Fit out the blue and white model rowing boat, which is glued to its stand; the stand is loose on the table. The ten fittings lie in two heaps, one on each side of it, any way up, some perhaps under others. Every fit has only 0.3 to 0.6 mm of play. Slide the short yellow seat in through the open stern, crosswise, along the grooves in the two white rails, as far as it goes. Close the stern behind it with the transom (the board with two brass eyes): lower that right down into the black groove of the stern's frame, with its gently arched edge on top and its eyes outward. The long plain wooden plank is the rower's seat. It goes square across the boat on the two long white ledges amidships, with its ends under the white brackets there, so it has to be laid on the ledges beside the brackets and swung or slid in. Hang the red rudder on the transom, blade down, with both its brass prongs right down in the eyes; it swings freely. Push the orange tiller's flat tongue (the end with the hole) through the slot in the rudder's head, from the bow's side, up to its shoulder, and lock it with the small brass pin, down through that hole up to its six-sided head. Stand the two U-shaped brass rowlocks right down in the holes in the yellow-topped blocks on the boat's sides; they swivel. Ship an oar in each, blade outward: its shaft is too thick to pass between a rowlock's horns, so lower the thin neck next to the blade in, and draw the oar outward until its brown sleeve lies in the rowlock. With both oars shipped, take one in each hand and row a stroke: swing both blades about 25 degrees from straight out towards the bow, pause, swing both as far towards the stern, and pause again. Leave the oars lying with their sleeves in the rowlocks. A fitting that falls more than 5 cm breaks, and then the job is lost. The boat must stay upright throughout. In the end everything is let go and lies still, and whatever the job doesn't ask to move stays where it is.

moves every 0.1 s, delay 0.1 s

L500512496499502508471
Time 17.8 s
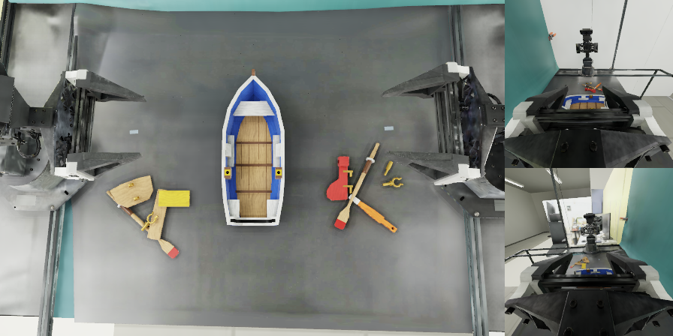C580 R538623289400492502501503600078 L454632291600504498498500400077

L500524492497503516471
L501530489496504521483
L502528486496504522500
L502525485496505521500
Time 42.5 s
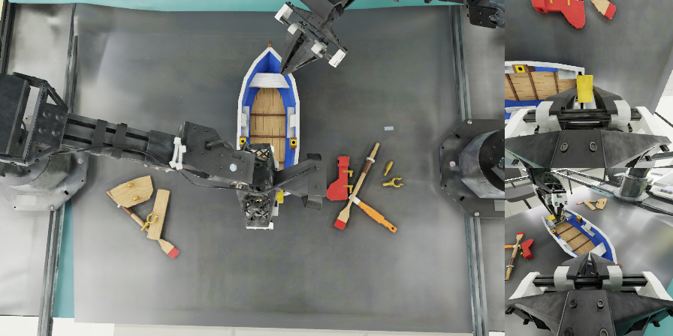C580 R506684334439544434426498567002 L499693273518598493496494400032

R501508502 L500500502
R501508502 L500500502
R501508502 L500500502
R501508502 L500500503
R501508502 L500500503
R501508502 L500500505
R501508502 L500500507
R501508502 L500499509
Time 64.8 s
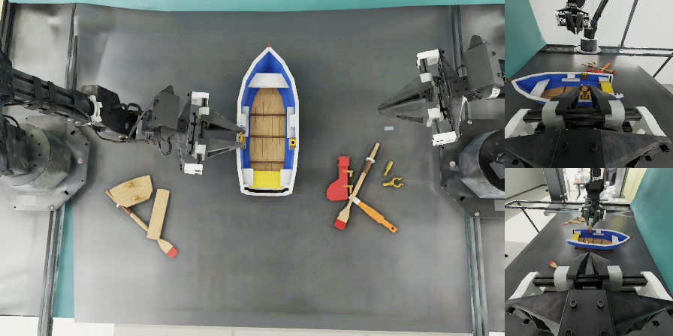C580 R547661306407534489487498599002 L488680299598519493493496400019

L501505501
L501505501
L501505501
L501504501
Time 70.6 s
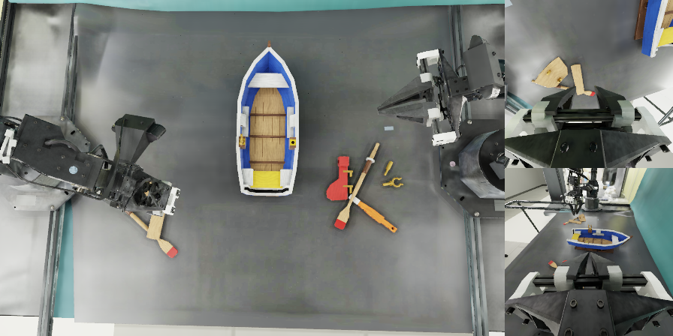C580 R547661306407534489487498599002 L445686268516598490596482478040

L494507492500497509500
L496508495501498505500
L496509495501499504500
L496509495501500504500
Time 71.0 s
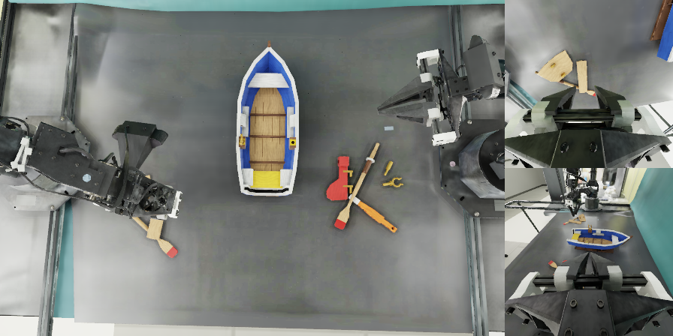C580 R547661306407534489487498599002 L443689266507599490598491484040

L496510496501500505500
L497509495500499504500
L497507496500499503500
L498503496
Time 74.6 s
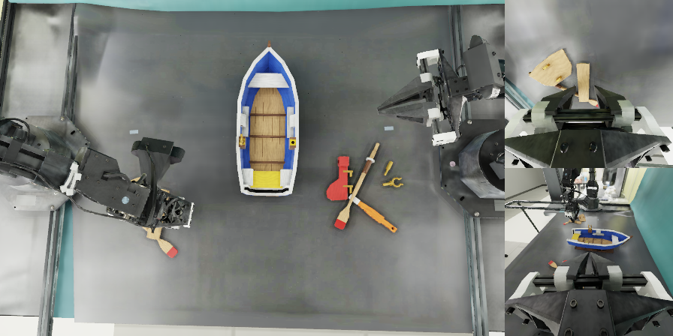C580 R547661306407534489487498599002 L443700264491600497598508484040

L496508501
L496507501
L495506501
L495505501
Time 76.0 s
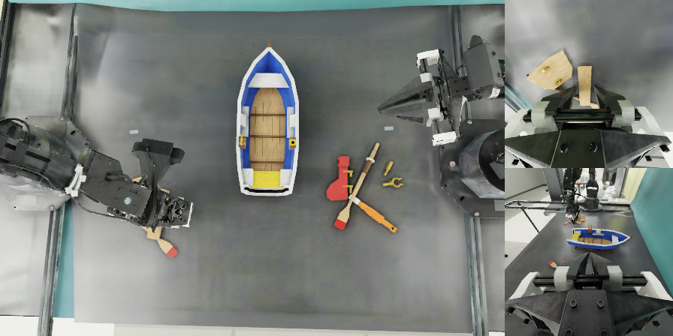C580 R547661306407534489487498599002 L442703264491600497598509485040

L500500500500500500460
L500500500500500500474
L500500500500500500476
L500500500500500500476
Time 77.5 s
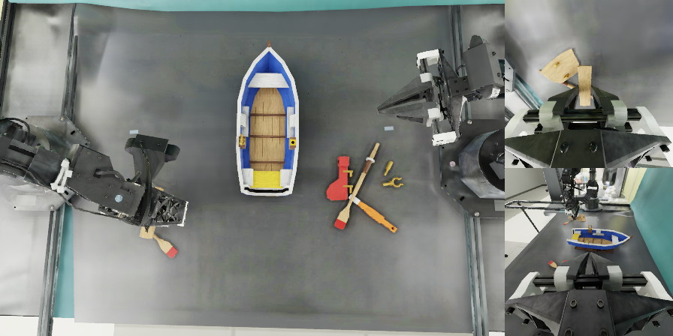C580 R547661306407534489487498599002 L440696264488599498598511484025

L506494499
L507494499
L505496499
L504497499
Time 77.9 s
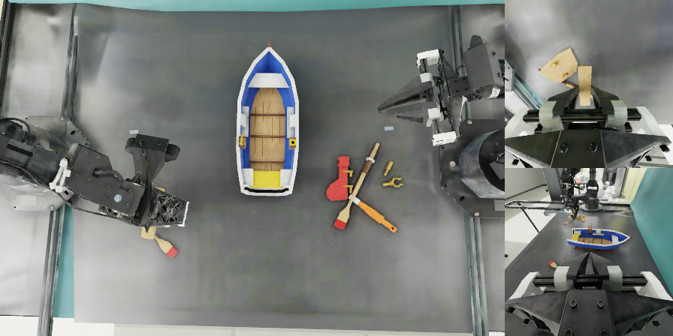C580 R547661306407534489487498599002 L441695264490599498598510484025

L502498500
hold
hold
hold
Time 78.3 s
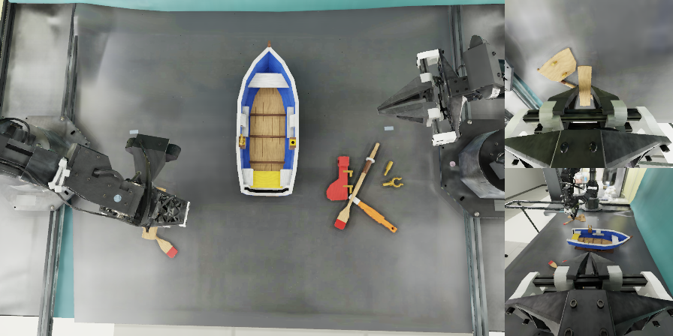C580 R547661306407534489487498599002 L442695264490600497598509484025

L504487505499502499490
L509473509499505498490
L517470517499509497490
L524474524499511496490
L525480526498511496490
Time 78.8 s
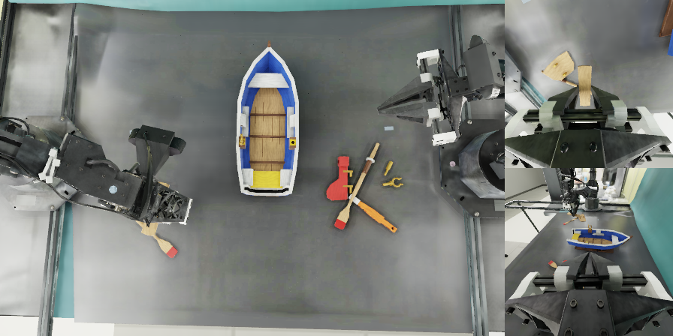C580 R547661306407534489487498599002 L445687267493600497597506476024

L526482526498512495490
L527482527499514495490
L524485523499512496490
L525486524500513496490
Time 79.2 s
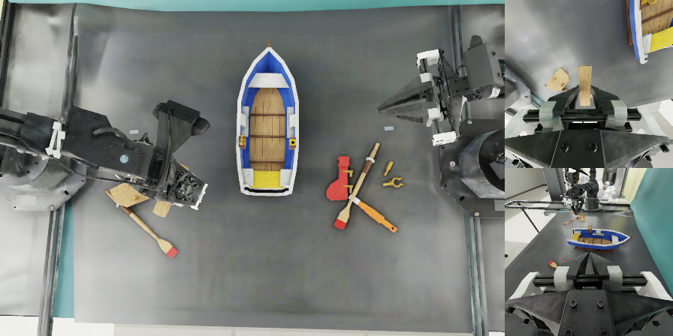C580 R547661306407534489487498599002 L454680275498600495592500460024

L527488526500516496490
L522492522500513497490
L523493524501513498490
L526493525501516498490
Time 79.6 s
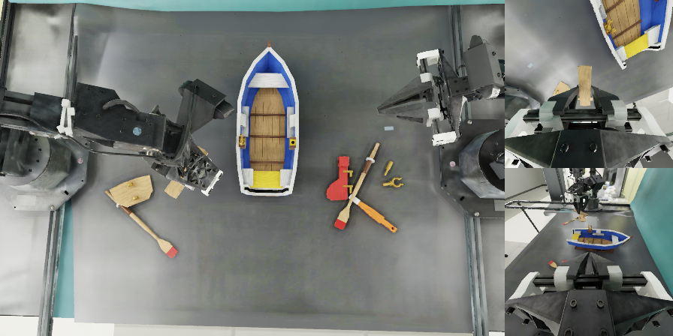C580 R547661306407534489487498599002 L462676282501600494583496445024

L520495520501512498490
L522496522501513498490
L526497525501517498490
L530498530502520499490
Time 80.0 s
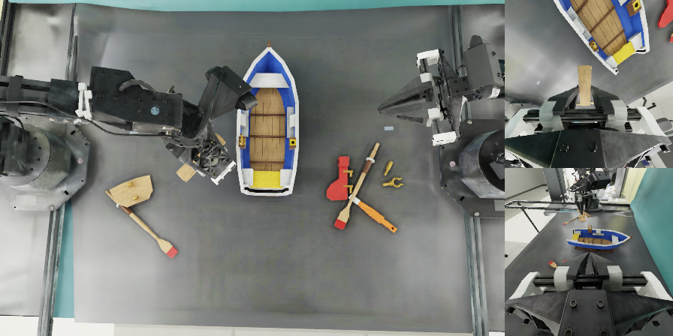C580 R547661306407534489487498599002 L470674289503600495571494430024

L530499531502520499490
L530502530502520499490
L530503529501520499490
L530505530501520499490
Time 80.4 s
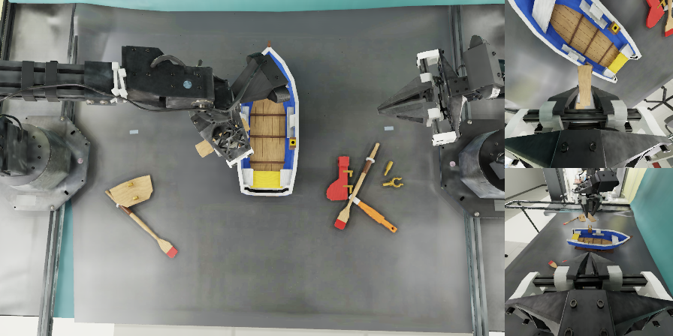C580 R547661306407534489487498599002 L480673298502600496550495414024

L529506529501521499490
L529507529501521499490
L529508528501520499490
L519505519501513499490
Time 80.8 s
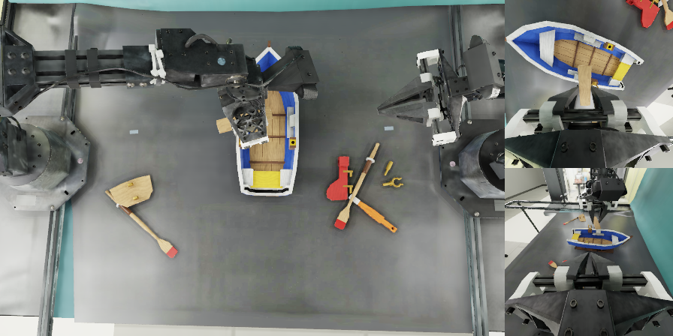C580 R547661306407534489487498599002 L489676307501600496525496403024

L517505517501511498490
L517504516501512497490
L518505517501513498490
L512503513501508498490
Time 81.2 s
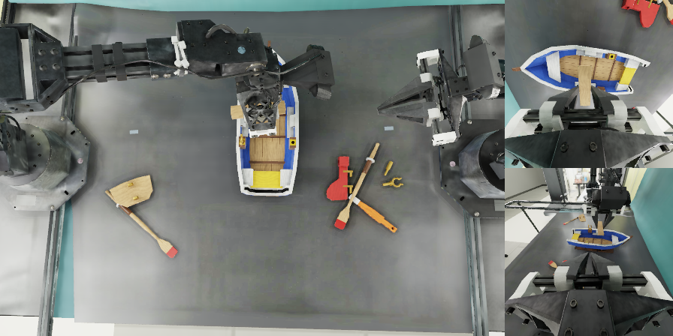C580 R547661306407534489487498599002 L495678313501600496509496400024

L508505510500505498490
L507506507500503498490
L507508507500503498490
L506507506500503498490
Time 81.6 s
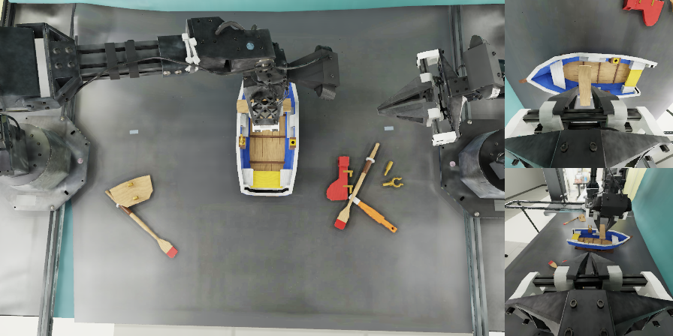C580 R547661306407534489487498599002 L498681315501600497502497400024

L505506506500503498490
L505506506
L505505506500502499490
L505504506
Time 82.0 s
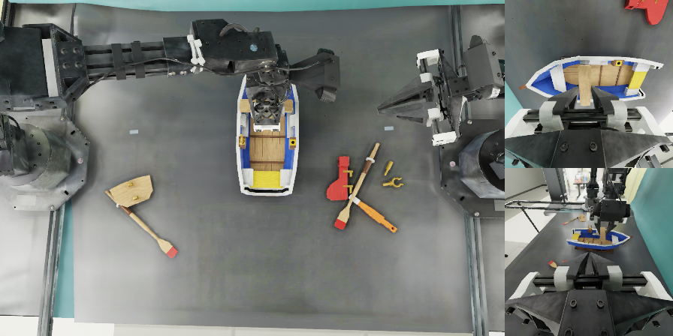C580 R547661306407534489487498599002 L499684316502600497499497400024

L504501504
L503499503
L503497503
L503497503
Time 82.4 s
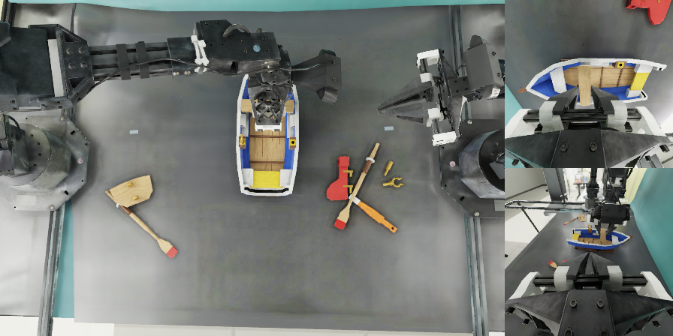C580 R547661306407534489487498599002 L499685316501600497498497400025

L502498503
L501499503
L501499502
hold
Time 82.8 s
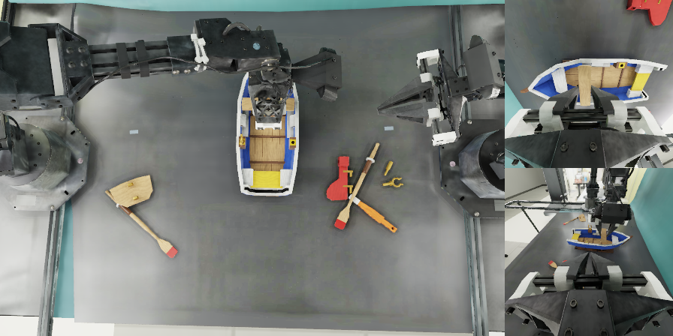C580 R547661306407534489487498599002 L500685317502600497498497400025

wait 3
L501500499
L500502499
L499504499
L499505499
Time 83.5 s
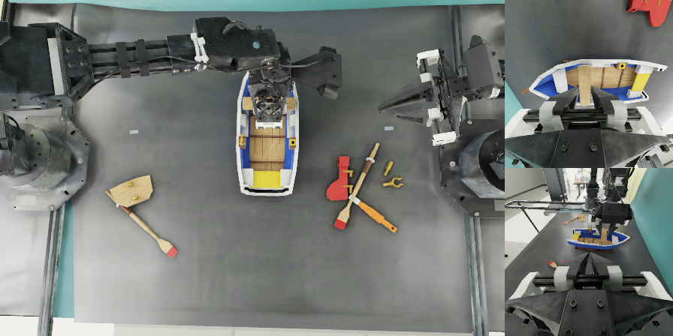C580 R547661306407534489487498599002 L500685318503600497498497400025

L498505499
L497505498
L497506498
L496506499
L497505499
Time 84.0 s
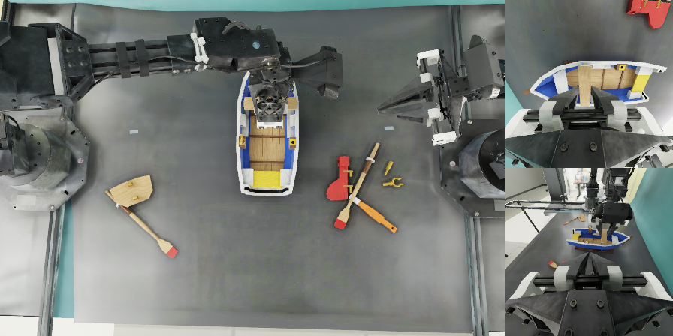C580 R547661306407534489487498599002 L500685318504600497498497400025

L498503498
L499502499
L499501499
L499502499
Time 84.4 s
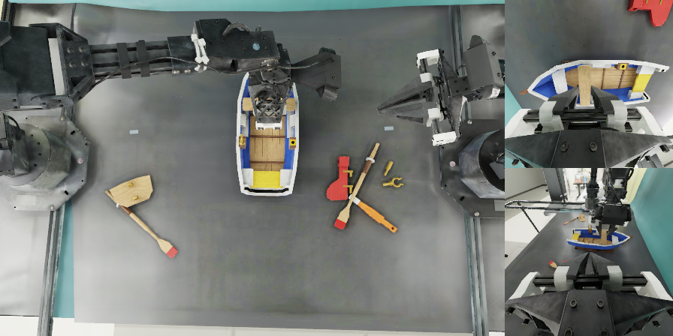C580 R547661306407534489487498599002 L500686318503600497498497400024

hold
L501502499
L501503499
L500504501
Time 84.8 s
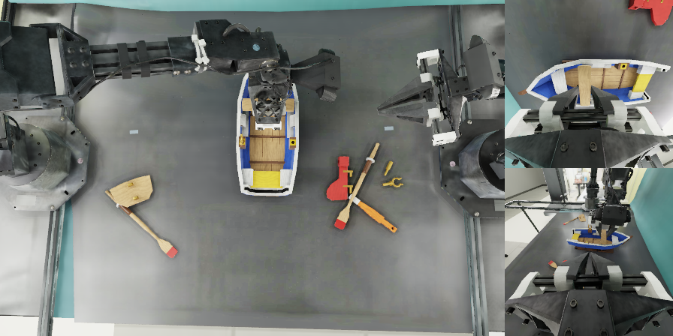C580 R547661306407534489487498599002 L500687317502600497498497400024

L500506500
L500506500
L500506500
L500506500
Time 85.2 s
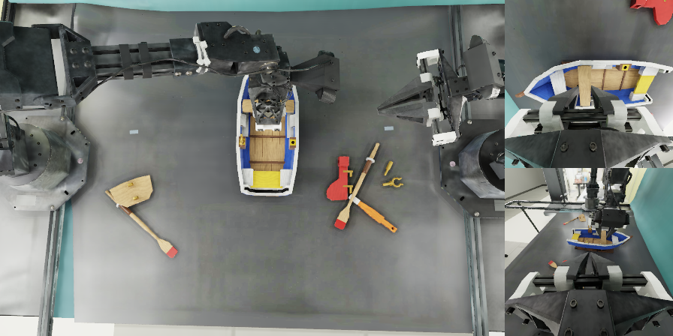C580 R547661306407534489487498599002 L500689317503600497498497400024

L500506500
L500505500
L500505500
L500504500
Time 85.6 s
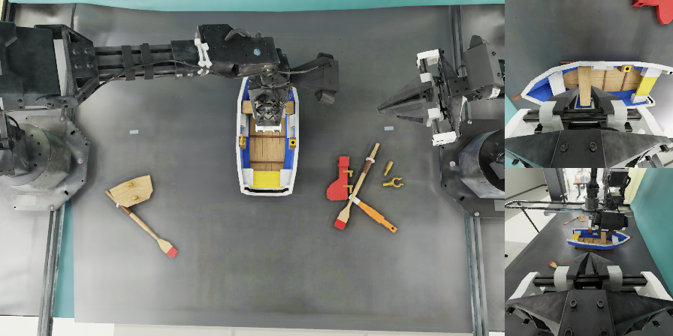C580 R547661306407534489487498599002 L500690317503600497498497400024

L500504500
L500504500
L500504500
L501503500
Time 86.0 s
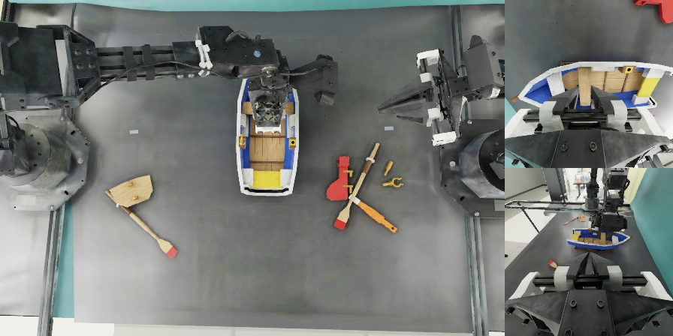C580 R547661306407534489487498599002 L500692317503600497498497400024

L500503500
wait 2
L500500500
L500500500
L500500500
hold
L500500500500500500514
hold
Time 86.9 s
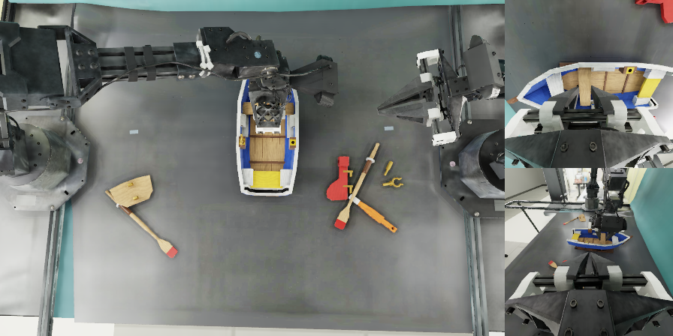C580 R547661306407534489487498599002 L500692317502600497498497400025

hold
L500499500500500500492
L500500500500500500490
L500499500500500500494
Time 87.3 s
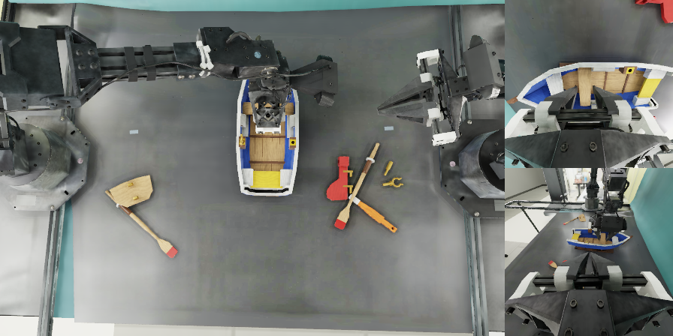C580 R547661306407534489487498599002 L500693317502600497498497400031

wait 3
L500500499
L500500498
L500501496
L500502494
L501501492
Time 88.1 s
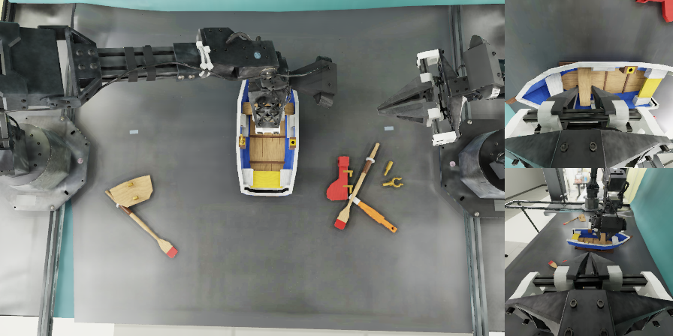C580 R547661306407534489487498599002 L499693317502600497498497400028

L501500490
L501499490
L501499490
L501498490
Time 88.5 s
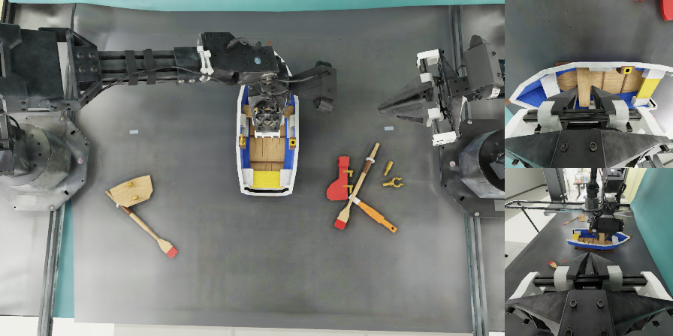C580 R547661306407534489487498599002 L499694315502600497498497400028

L502497490
L502496489
L502495488
L502495490500500499472
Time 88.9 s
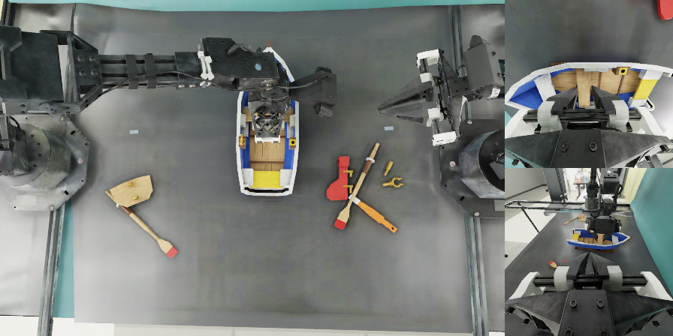C580 R547661306407534489487498599002 L499695313501600497498497400028

L502494492500500498472
L502494495500499498478
L502493496501499498478
L502494496500499499478
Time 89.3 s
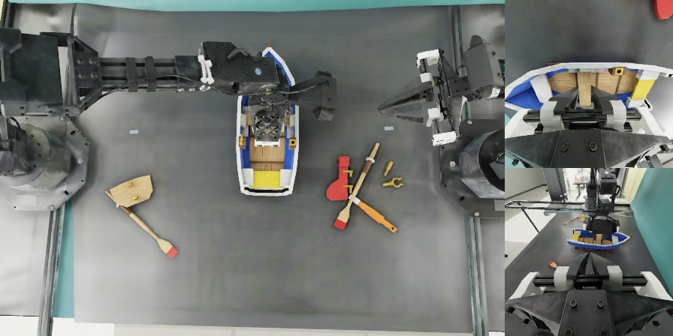C580 R547661306407534489487498599002 L499695312501600497498497400022

L502494495
L501494497
L502494499
L502495500
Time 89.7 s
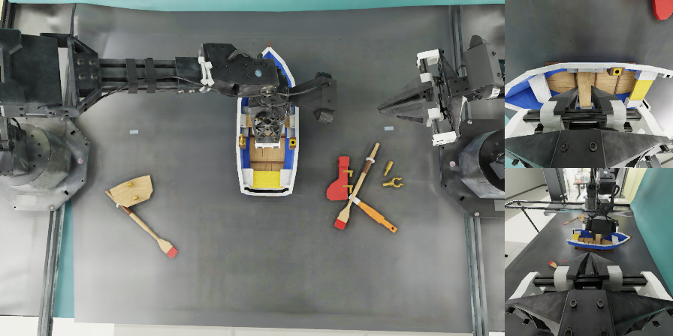C580 R547661306407534489487498599002 L499695311501600496499496400022

L502495500
L502495500
L501495499
L500500500500500500490
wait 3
L501499500500500500514
L500499500500500500513
L500499500500500500510
L500504500
